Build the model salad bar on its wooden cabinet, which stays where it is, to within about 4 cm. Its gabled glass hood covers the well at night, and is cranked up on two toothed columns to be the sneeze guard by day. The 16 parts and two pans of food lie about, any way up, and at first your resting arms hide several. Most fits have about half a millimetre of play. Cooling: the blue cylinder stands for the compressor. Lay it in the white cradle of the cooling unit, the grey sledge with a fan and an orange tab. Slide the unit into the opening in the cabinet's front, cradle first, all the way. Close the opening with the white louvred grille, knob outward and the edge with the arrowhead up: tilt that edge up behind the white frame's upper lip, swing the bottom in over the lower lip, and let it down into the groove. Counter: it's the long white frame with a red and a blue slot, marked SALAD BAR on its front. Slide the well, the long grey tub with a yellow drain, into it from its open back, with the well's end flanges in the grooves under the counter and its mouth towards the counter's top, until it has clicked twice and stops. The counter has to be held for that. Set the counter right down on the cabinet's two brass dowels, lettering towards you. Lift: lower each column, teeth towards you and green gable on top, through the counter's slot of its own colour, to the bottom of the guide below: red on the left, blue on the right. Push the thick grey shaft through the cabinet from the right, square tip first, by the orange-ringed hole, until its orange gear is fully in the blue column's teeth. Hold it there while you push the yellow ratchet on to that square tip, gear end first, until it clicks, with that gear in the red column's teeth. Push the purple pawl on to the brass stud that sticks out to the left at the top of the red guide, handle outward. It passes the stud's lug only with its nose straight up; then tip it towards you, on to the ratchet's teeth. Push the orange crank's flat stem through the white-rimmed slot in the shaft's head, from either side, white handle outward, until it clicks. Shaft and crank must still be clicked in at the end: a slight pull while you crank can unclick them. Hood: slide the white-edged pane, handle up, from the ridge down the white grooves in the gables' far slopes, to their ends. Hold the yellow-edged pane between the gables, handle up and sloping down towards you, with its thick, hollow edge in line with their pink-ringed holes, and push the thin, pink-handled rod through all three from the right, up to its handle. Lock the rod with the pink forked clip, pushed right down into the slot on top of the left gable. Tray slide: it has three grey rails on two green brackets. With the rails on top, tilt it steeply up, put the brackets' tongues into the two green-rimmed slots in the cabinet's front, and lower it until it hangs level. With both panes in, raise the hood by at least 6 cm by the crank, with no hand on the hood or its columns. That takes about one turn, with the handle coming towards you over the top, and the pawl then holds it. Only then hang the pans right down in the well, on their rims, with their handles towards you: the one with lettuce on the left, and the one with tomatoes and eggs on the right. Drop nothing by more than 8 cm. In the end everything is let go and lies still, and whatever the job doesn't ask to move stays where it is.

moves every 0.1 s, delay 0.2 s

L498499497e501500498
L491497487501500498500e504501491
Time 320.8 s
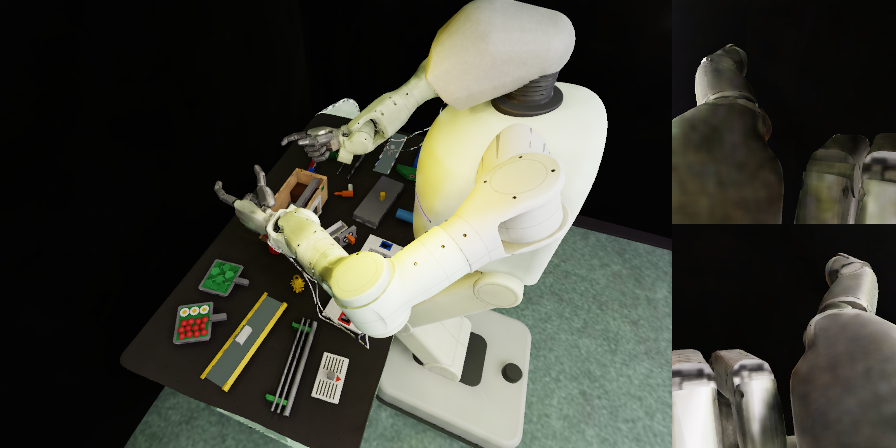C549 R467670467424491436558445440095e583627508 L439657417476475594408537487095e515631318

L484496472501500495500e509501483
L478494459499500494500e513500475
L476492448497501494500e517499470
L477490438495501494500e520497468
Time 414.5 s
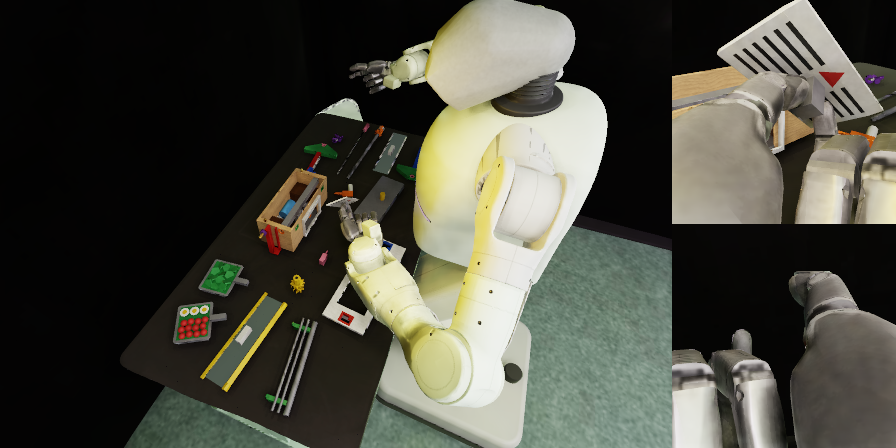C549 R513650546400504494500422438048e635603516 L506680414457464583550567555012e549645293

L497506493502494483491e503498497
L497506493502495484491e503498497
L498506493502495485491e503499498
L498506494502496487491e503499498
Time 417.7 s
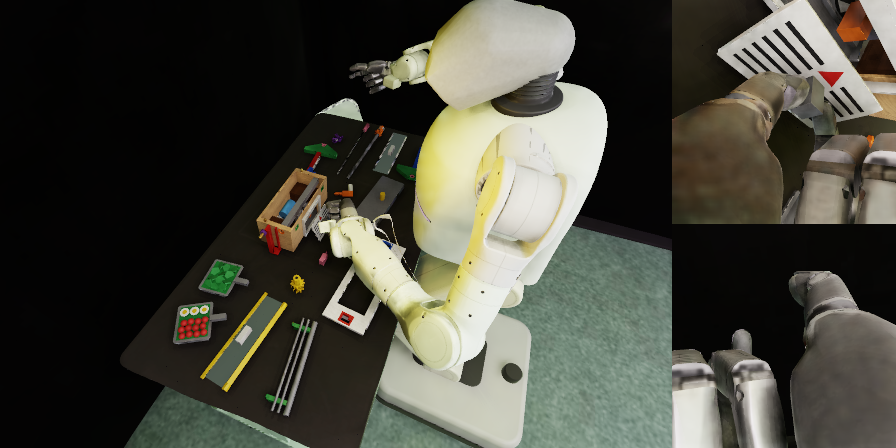C549 R513650546400504494500422438048e635603516 L492706423427557539540489591012e554664315

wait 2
L498498501501501500491
L496496502502501501491
L497497501
hold
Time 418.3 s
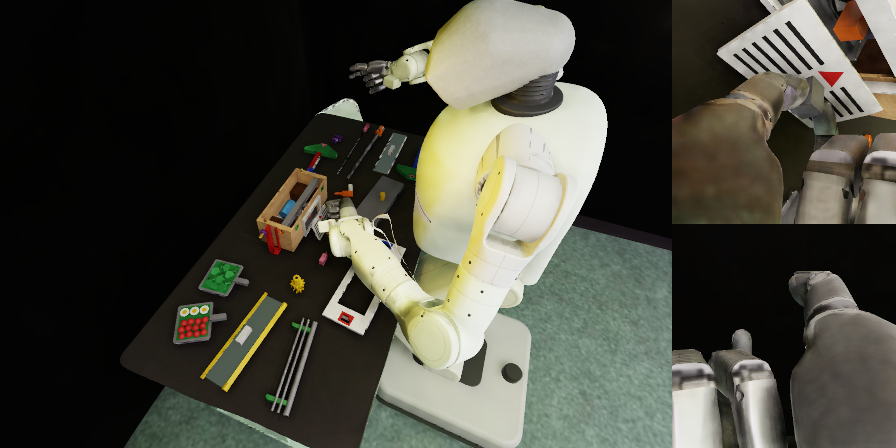C549 R513650546400504494500422438048e635603516 L492705423428556540541488591012e553664315

hold
hold
L498499500
L496499501
L496499502
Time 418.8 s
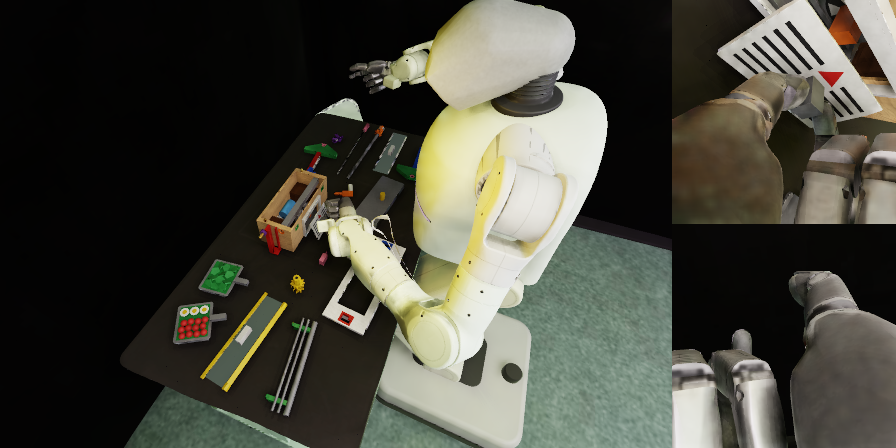C549 R513650546400504494500422438048e635603516 L491705423427555541541487590012e553664316

L496499502500500501491
L496500502
L496500502
L496499502
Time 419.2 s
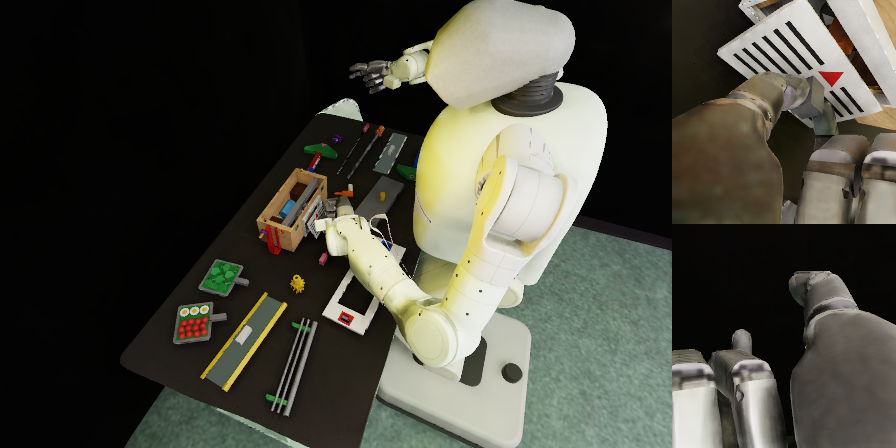C549 R513650546400504494500422438048e635603516 L489704424427555540541488590012e552664316

L496499502
L496499502501501503491
L496499502502500505491
L497499502503500508491
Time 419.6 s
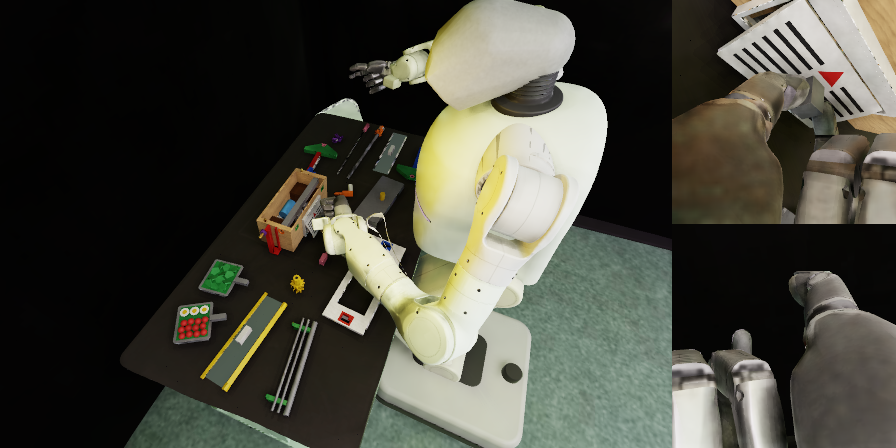C549 R513650546400504494500422438048e635603516 L487704425426554541541488590012e551664317

L497498501504500512491
L497498501505500513491
L497498501506500512491
L498500501506500512491
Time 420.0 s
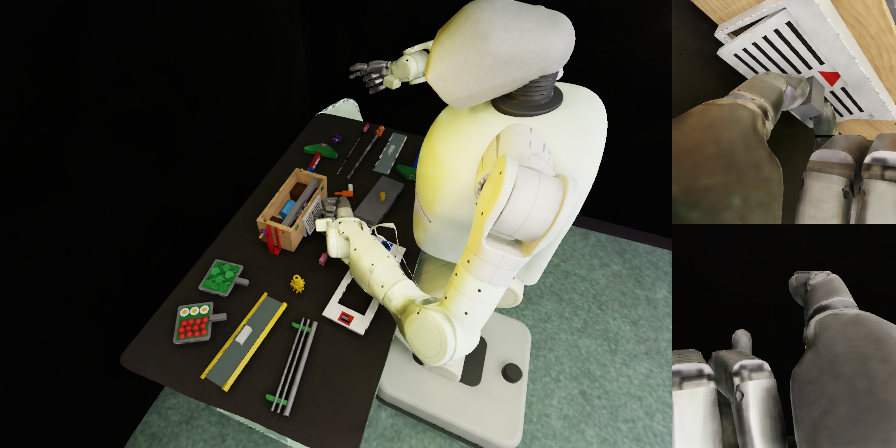C549 R513650546400504494500422438048e635603516 L486703426419540544543489589012e552665317

L498501501505500513491
L498501500503500508491
L499502500502500504491
L499503500502499505491
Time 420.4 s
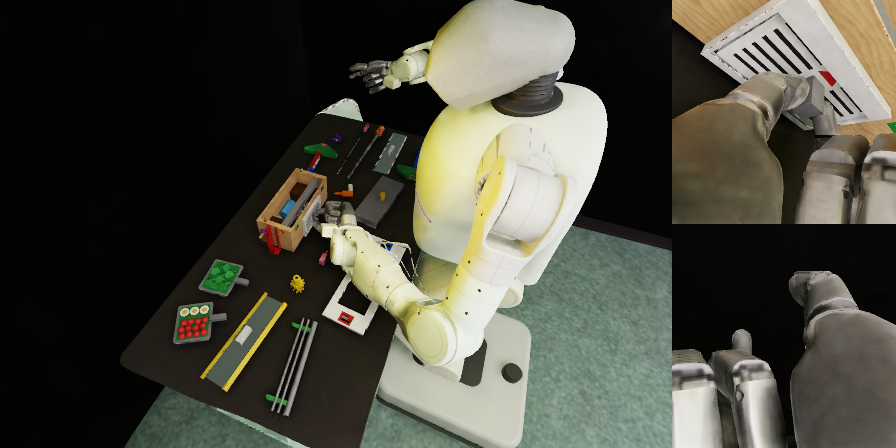C549 R513650546400504494500422438048e635603516 L485703426414522546545490589012e553665317

L499503500501499504491
L499503500
L499503500
L500503500
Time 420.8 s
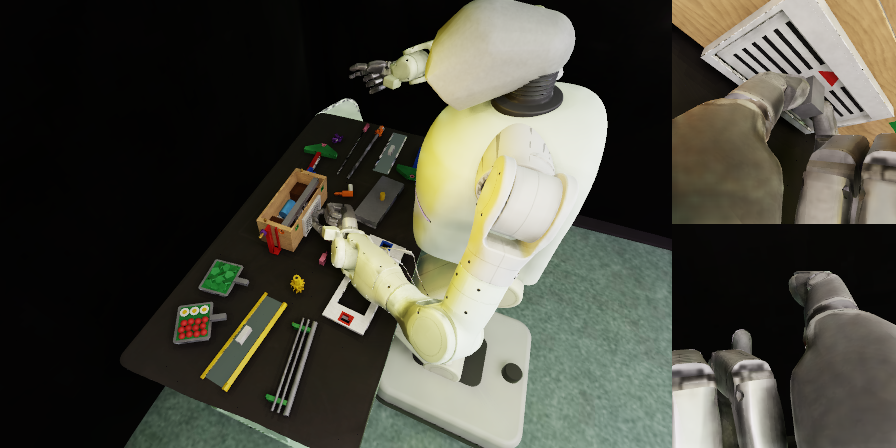C549 R513650546400504494500422438048e635603516 L485703426413516546546491589011e554665318

L500502499
hold
hold
hold
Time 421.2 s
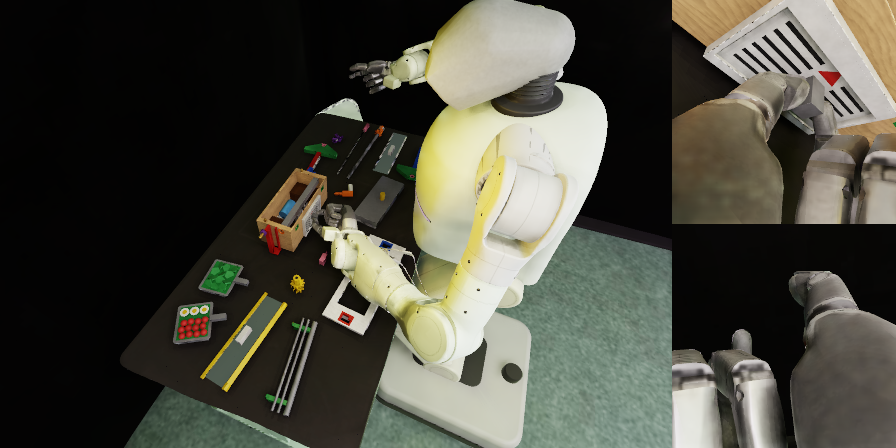C549 R513650546400504494500422438048e635603516 L484704426413515546545491589011e553665318

L500501500500500500515
L500501500500500500515
L500501500500500500511
hold
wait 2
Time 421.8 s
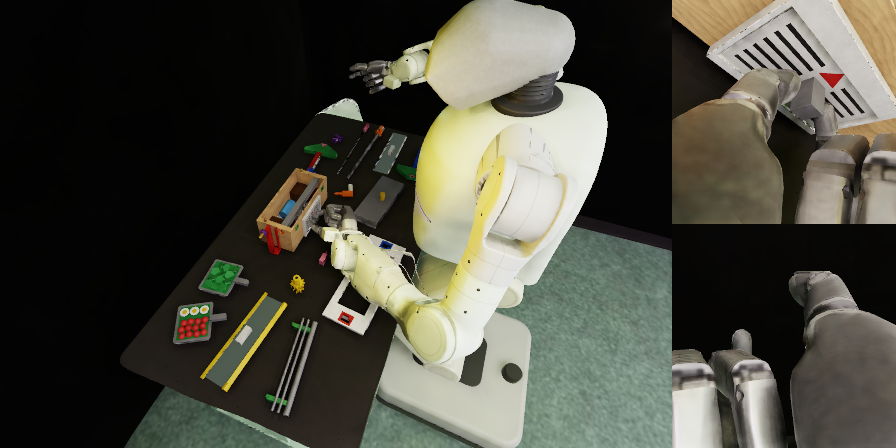C549 R513650546400504494500422438048e635603516 L484705426413516546545491589022e554665318

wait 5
L505498497
L510497494
L512498492
L512498492
L510498493
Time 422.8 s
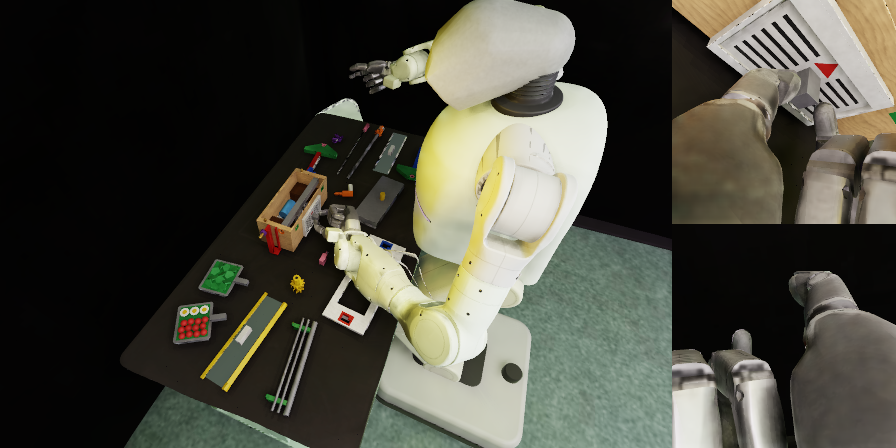C549 R513650546400504494500422438048e635603516 L487703425413515547546491588022e555665316

L513492492
L516486490
L510476493
L503466497
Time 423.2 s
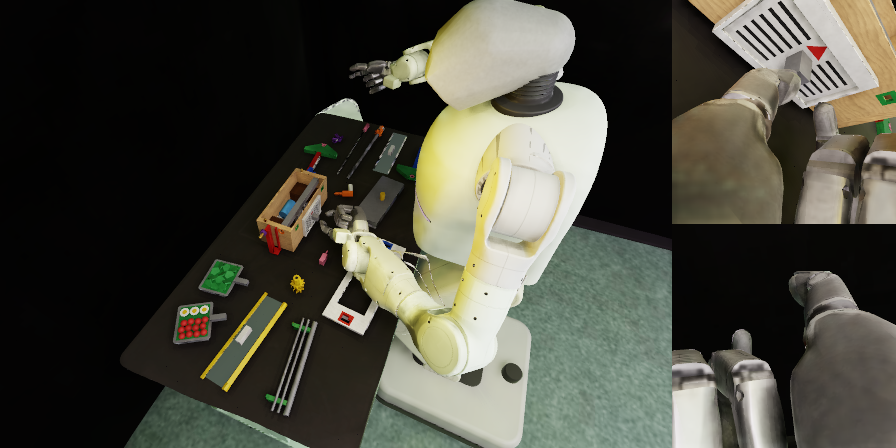C549 R513650546400504494500422438048e635603516 L493700422413515547546490588022e558663311

L500479499
L500496499
hold
hold
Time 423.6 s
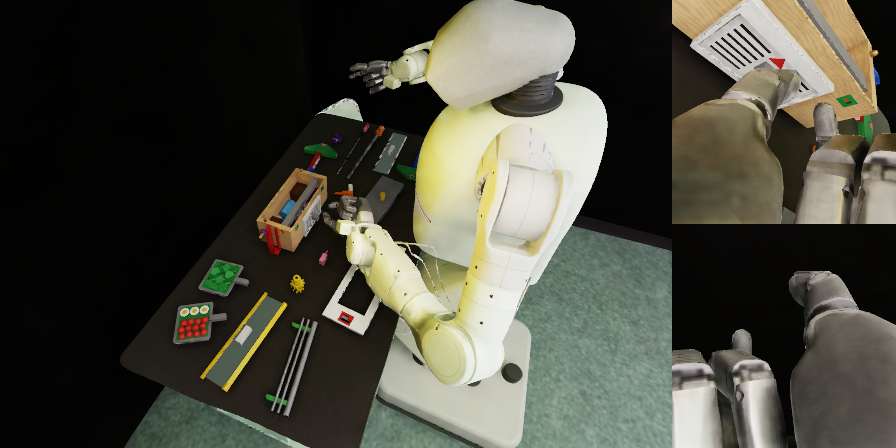C549 R513650546400504494500422438048e635603516 L494690421413515546545491589022e558661307

Le500500500
L499501499499500501500e500500500
L498500497498500503500e501500499
L496500496497499504500e501500499
L495500496497499505500e501500499
L494499494496499507500e502500499
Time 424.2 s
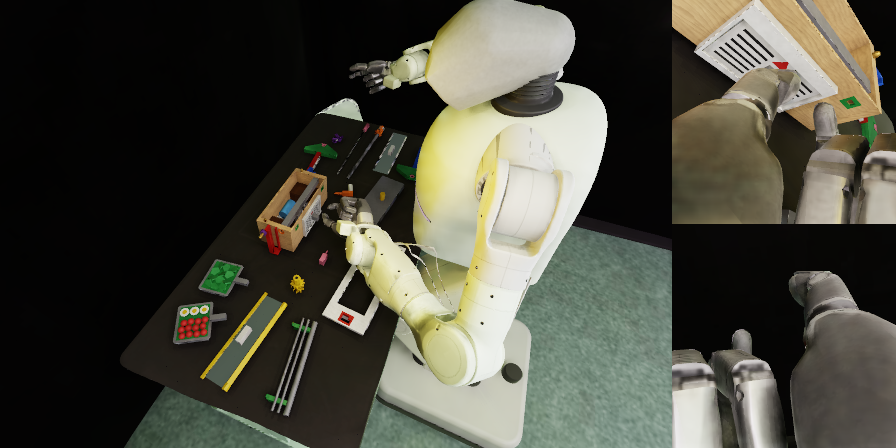C549 R513650546400504494500422438048e635603516 L494691420412514546545494589022e559661306

L494498493496499509500e503499498
L493498492495498510500e502499498
L491498491494498510500e503499498
L491497490493498511500e503499497
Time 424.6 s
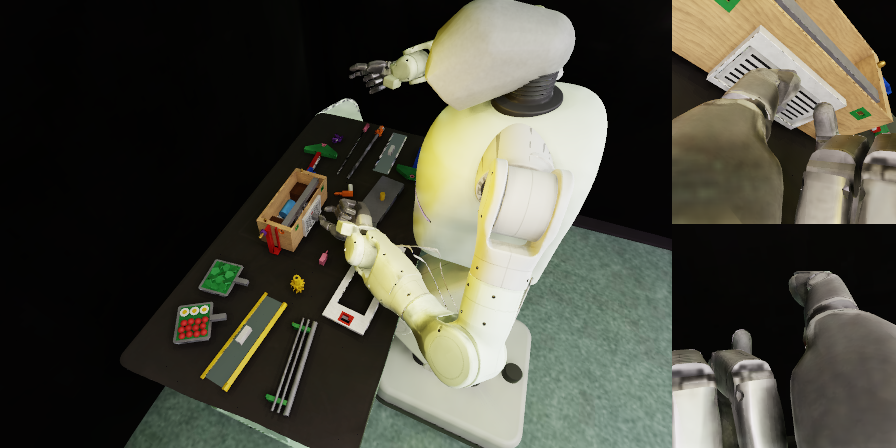C549 R513650546400504494500422438048e635603516 L491690417410506544544504590022e559660306

L491496489493498513500e504499497
L490495488492498514500e504499497
L489494487491498515500e504499497
L489493486491498516500e504498496
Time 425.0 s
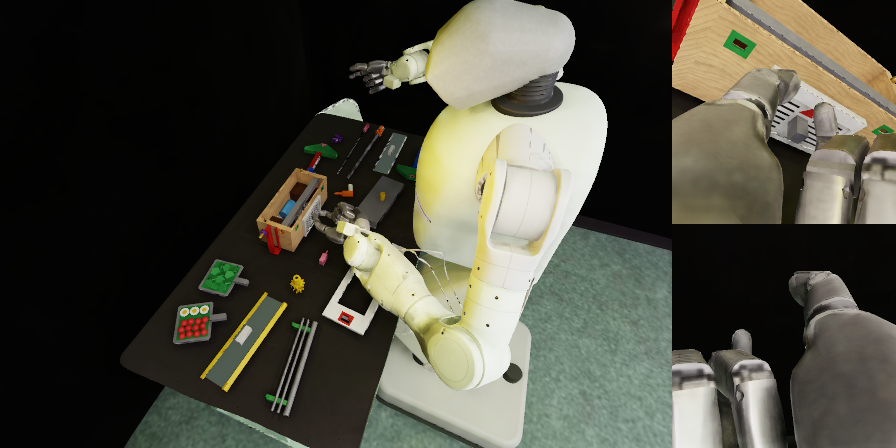C549 R513650546400504494500422438048e635603516 L487689413409494541539522590022e561660305

L490492486491498516500e504498496
L490490486490497517500e505498496
L490489486490497519500e505498497
L491488486490498519500e505498496
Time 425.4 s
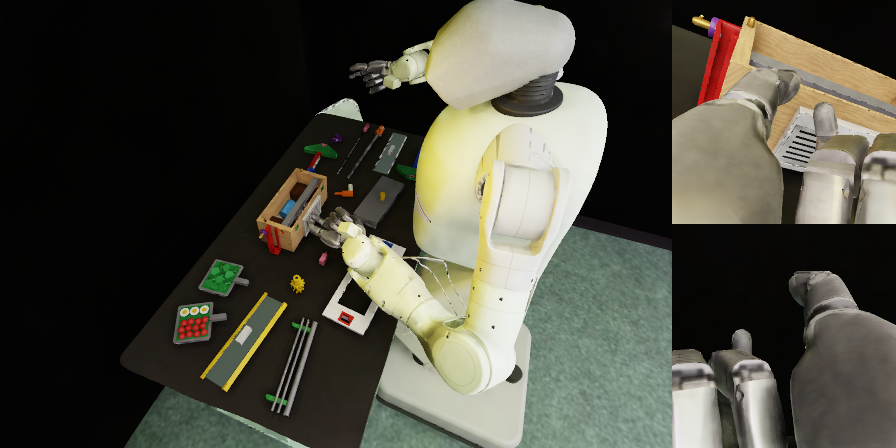C549 R513650546400504494500422438048e635603516 L482686407411478540528543586022e563659303

L493487486489498519500e505498496
L494486486488498520500e505498496
L495485487488499521500e505498496
L496484488488499522500e505498496
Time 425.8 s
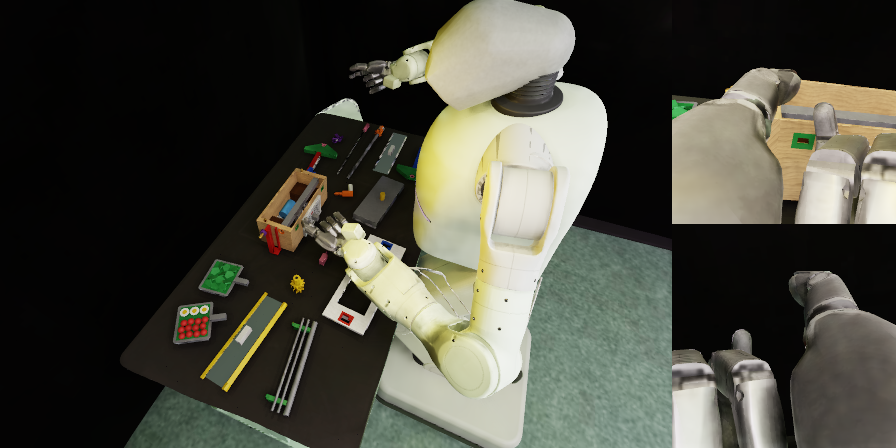C549 R513650546400504494500422438048e635603516 L479680401419460542510562578022e565659302

L498484489487499522500e505497496
L500484490487499522500e505497495
L502484491487500522500e505497496
L503484492486500522500e506497496
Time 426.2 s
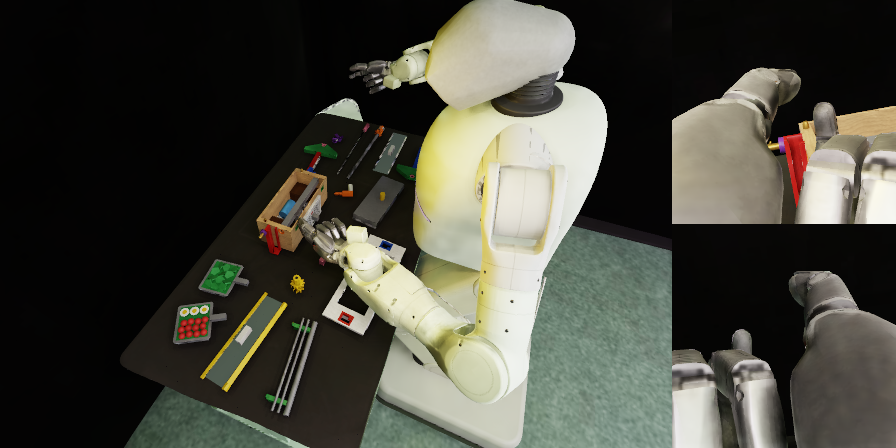C549 R513650546400504494500422438048e635603516 L477673396435444551485575564022e567657300

L505485494486501522500e506497496
L508486495486502523500e505496495
L510488496486502523500e505496495
L511490497485502522500e505496496
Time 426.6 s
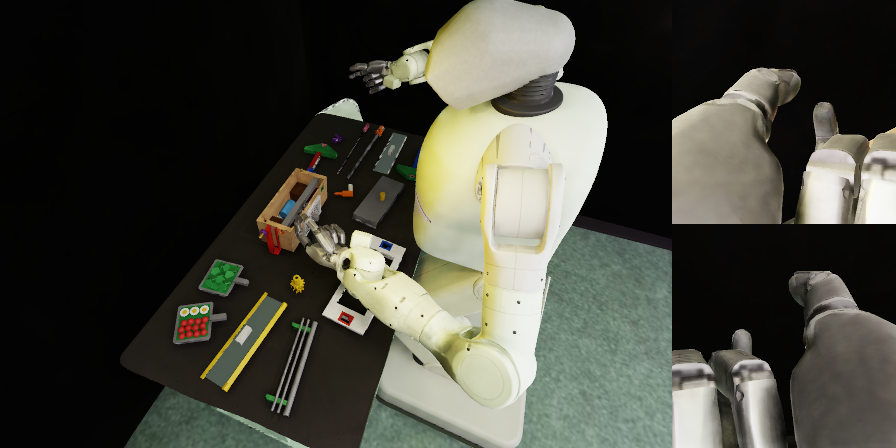C549 R513650546400504494500422438048e635603516 L479667393456438564459578548022e570656298

L512493499485503522500e506496496
L513495500484504522500e505496496
L514498500484504521500e505496495
L515500500484505521500e505496495
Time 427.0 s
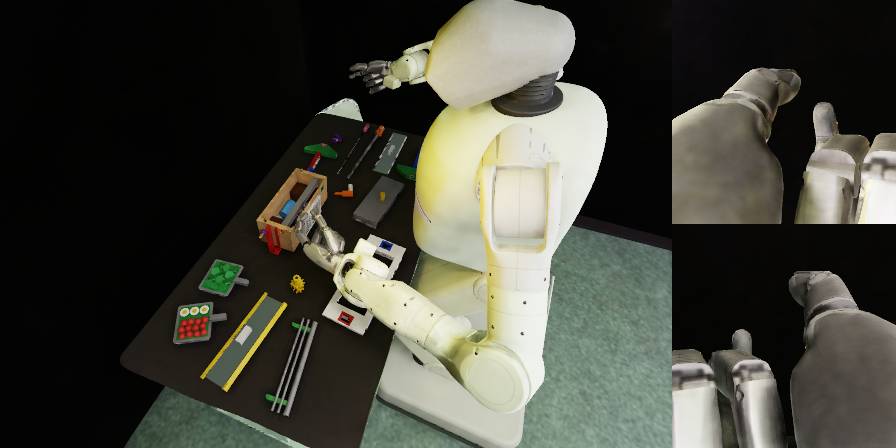C549 R513650546400504494500422438048e635603516 L484663392480443580435569533022e572654296

L516503500483505521500e505496496
L516506500483505520500e505496496
L515509500483506519500e505496496
L515511499483507518500e504496496
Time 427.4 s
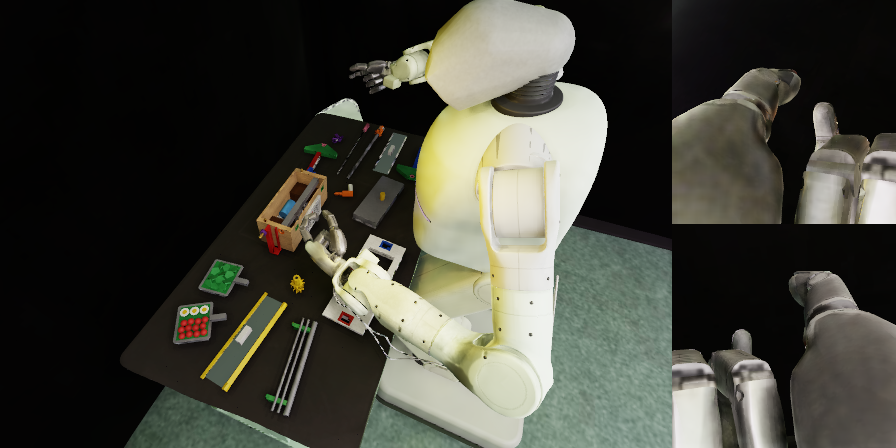C549 R513650546400504494500422438048e635603516 L490664392501463593418552522022e574653294

L514513498483507517500e504495496
L513516497483506517500e504495496
L513517495483506516500e505495496
L512519494482507515500e505495496
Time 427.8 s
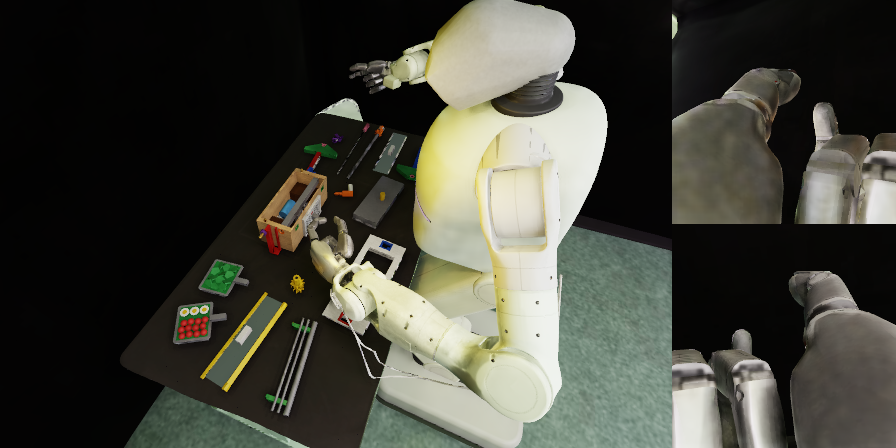C549 R513650546400504494500422438048e635603516 L497669391517491598408534519022e576651292

L510520492482507515500e504496497
L509520491483507514500e504496497
L508521490483506512500e503496496
L506521488483506512500e503495496
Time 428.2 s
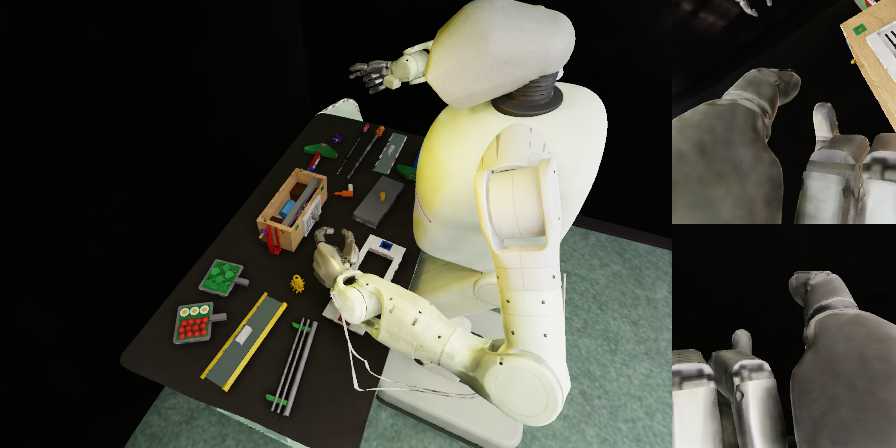C549 R513650546400504494500422438048e635603516 L501677388526522594404517522022e578649291

L505521487484506511500e503496497
L504520486485506510500e503496497
L503519485485505510500e503496497
L501517485485505509500e503496497
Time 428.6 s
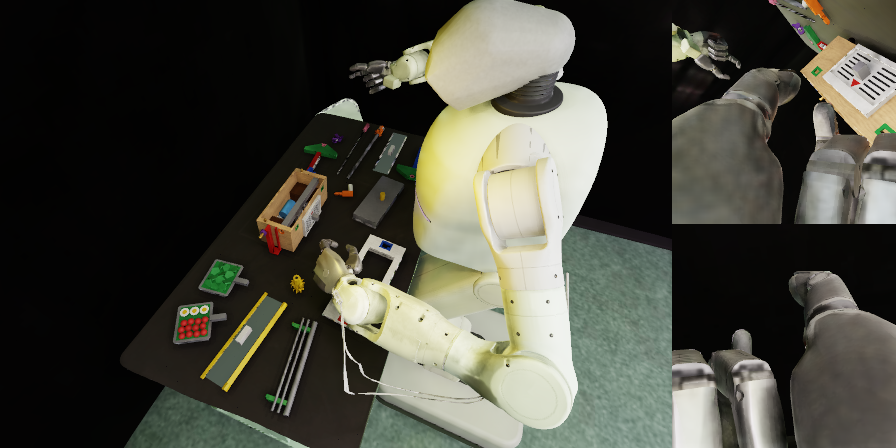C549 R513650546400504494500422438048e635603516 L504686383527549583404506528022e579647289

L501516485486505508500e502497498
L500515484487504507500e503497498
L500514485488503506500e502497498
L500512486489503506500e502497498
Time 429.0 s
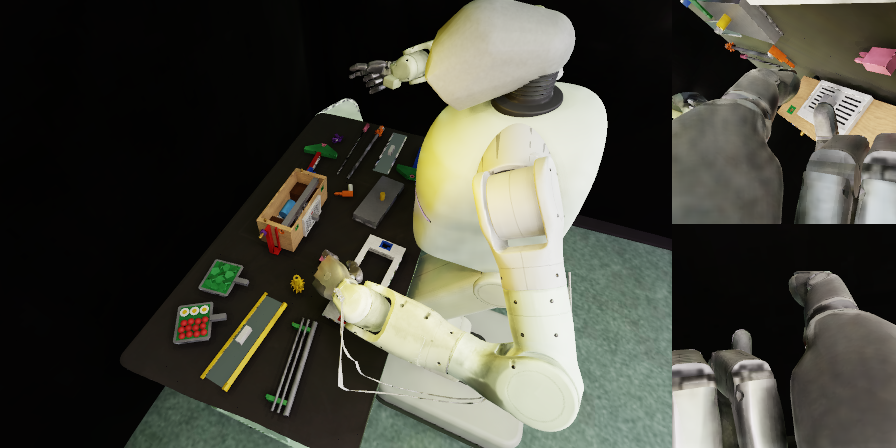C549 R513650546400504494500422438048e635603516 L504694376525569568406501534022e580646288

L499511487490503505500e501498498
L499509488492503504500e501498499
L499507489493503504500e501498499
L499506490494502503500e501498499
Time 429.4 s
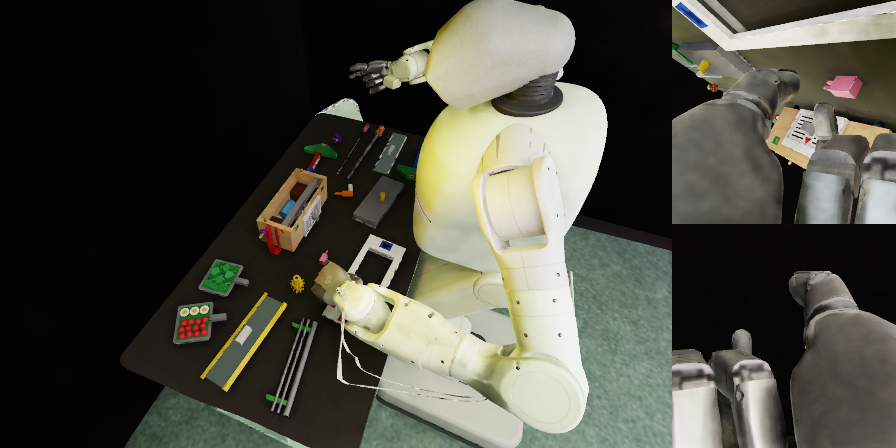C549 R513650546400504494500422438048e635603516 L504699371521581555408498538022e581645288

L499505493495501502500e501499499
L500504495496501502500e501499500
L500502497e500499500
Le500500500
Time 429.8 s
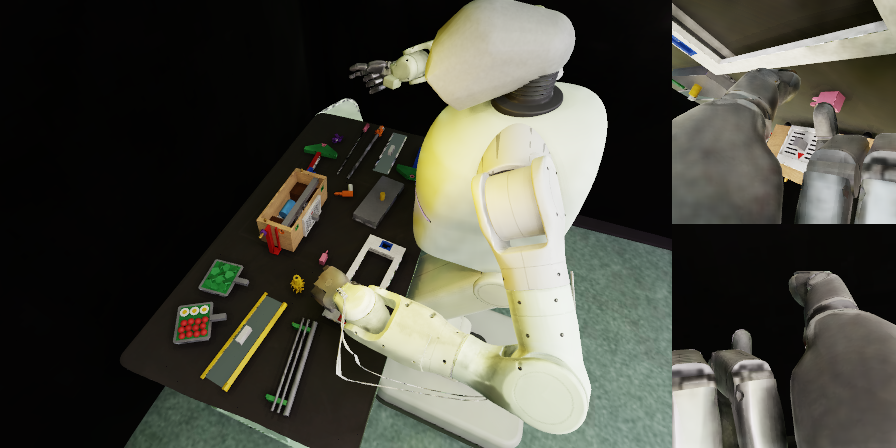C549 R513650546400504494500422438048e635603516 L503701367519586547409498541022e581644287

hold
hold
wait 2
L501505501500500500511
L502509503500500500511
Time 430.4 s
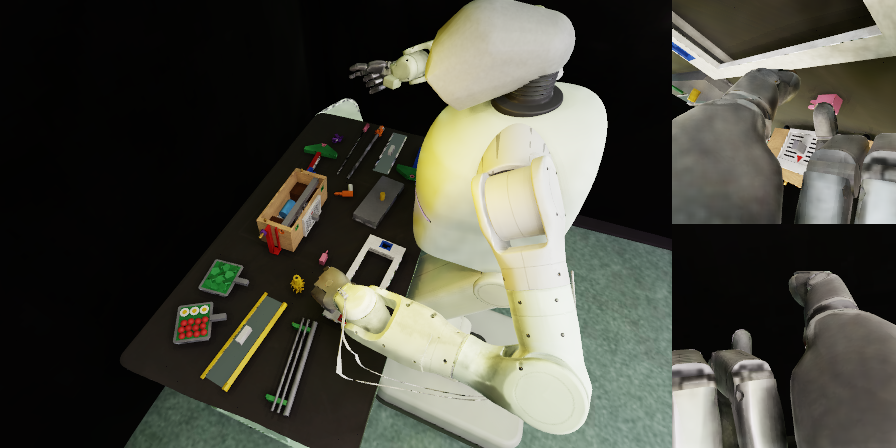C549 R513650546400504494500422438048e635603516 L503701366519587546409498541022e581644287

L502509504500500500506
L501508503e493496497
L501507503e491495495
L501506502
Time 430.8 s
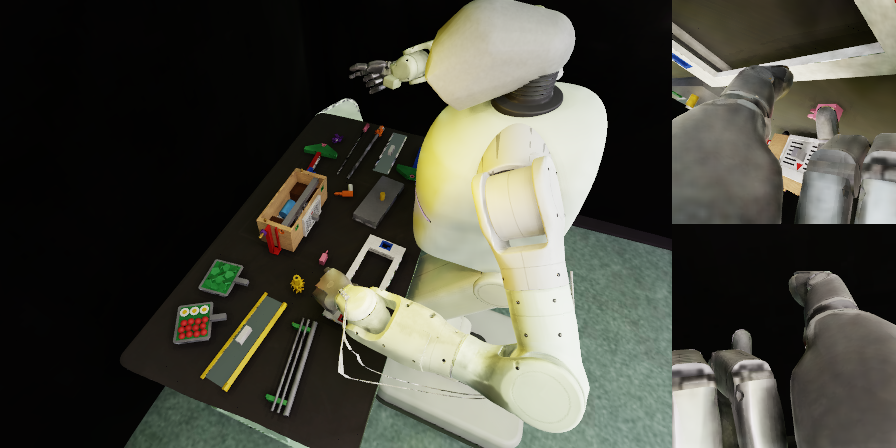C549 R513650546400504494500422438048e635603516 L504705367519587546409498541032e581645288

L501505502
L501503501
L501503502
L501505502e492496497
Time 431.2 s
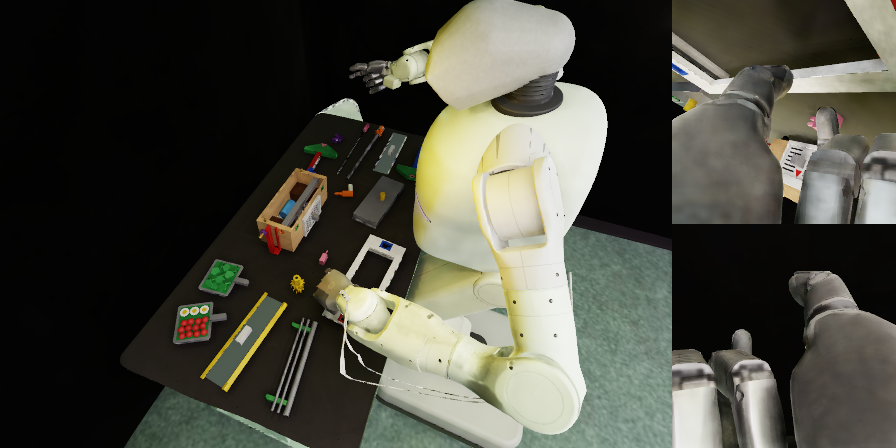C549 R513650546400504494500422438048e635603516 L505707368519587546409498541032e579644287

L500504502e491495496
L500503502
L500503502
L500503502
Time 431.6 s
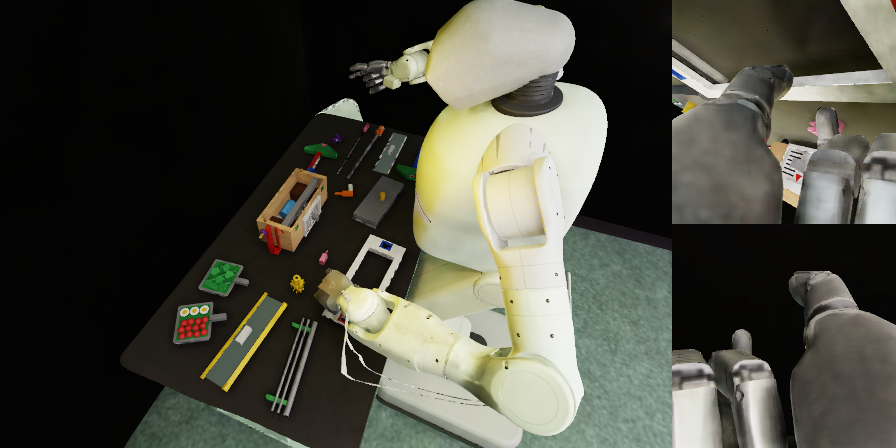C549 R513650546400504494500422438048e635603516 L505709369519587546409498541032e577643286

L500503502
L500503502e494497498
L500503501e493496497
L500503501
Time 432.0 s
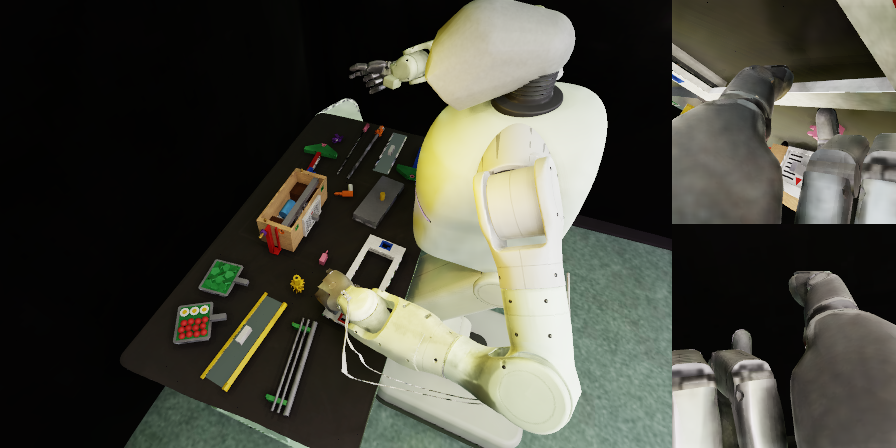C549 R513650546400504494500422438048e635603516 L506710370519587546409498541032e577644287

L501503502
L500502501
L500500502500500500488
L500500504500500500488
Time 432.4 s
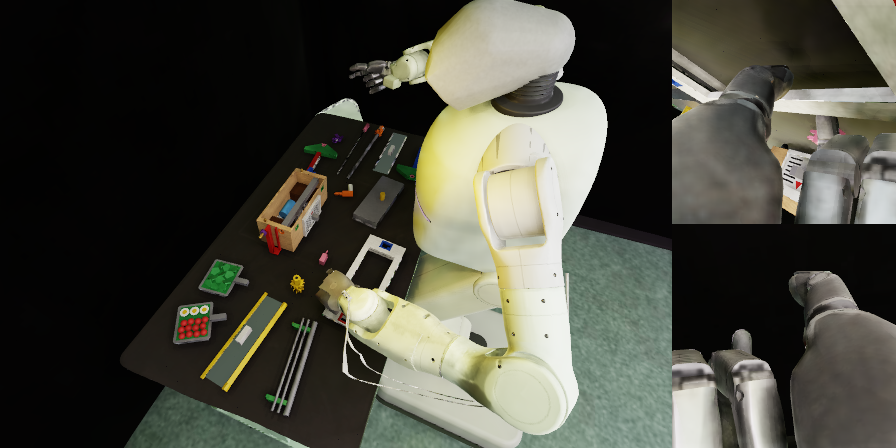C549 R513650546400504494500422438048e635603516 L506712370519587546409498541032e575643286

L500500504500500500495e494498498
L500500502500500500487e494496498
L499499500500500500487
L499499500500500500494
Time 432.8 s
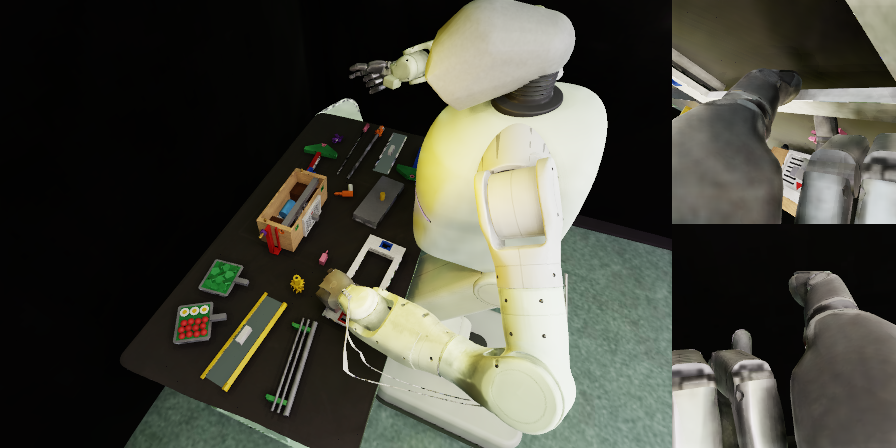C549 R513650546400504494500422438048e635603516 L506712372519587546409498541019e574643286

L500500500500500500494
L500500500500500500494
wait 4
L500496500
L500493500
L498482501
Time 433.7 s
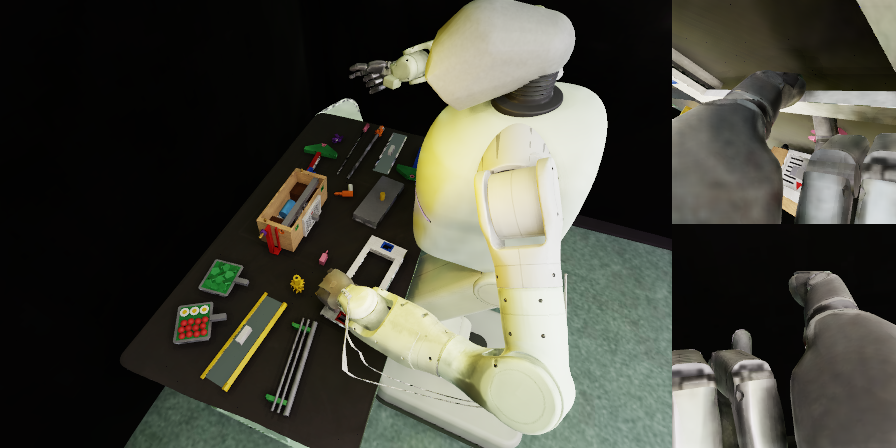C549 R513650546400504494500422438048e635603516 L506711372519587546409498541016e574642286

L497471503502499500490
L489467510509497501490
L481466517514495502490
L478464520516494503490
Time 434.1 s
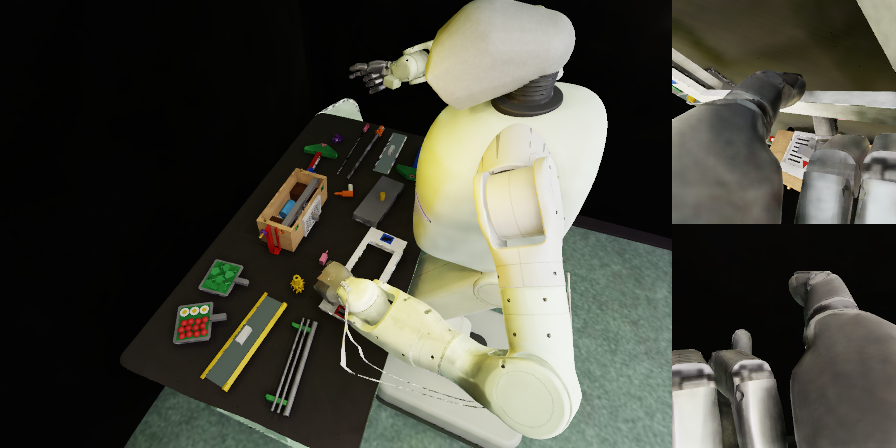C549 R513650546400504494500422438048e635603516 L504702373518585549408496540016e574640284

L478464520516493503490
L477464520516493503490
L477464521516494503490
L478464521516494503490
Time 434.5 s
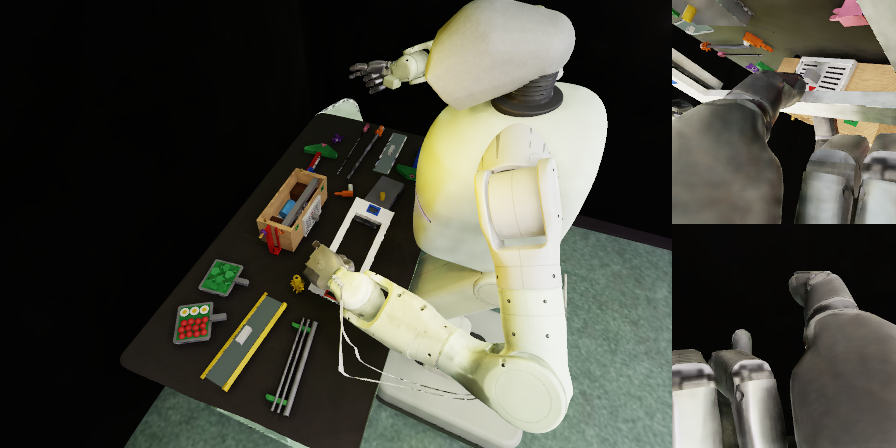C549 R513650546400504494500422438048e635603516 L495687381510572569406485529016e575646288

L478464520516494503490
L478464520516494503490
L477464520517494503490
L487479511510496502490
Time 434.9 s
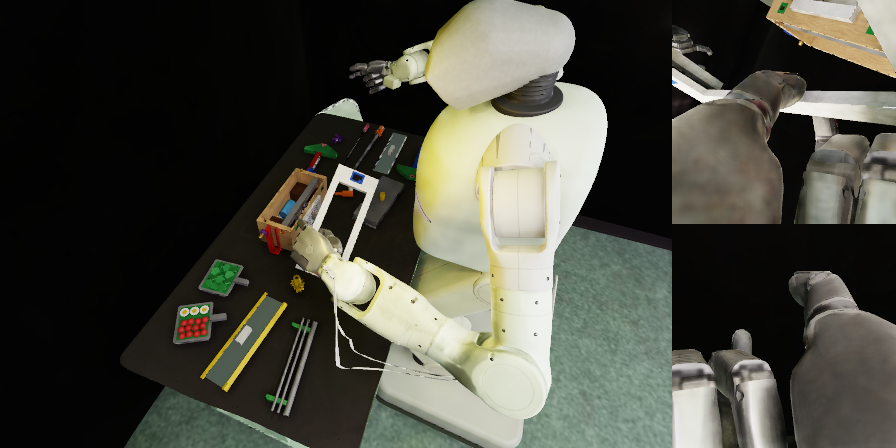C549 R513650546400504494500422438048e635603516 L486672390500554584405475516016e573654295

L497495503
hold
hold
hold
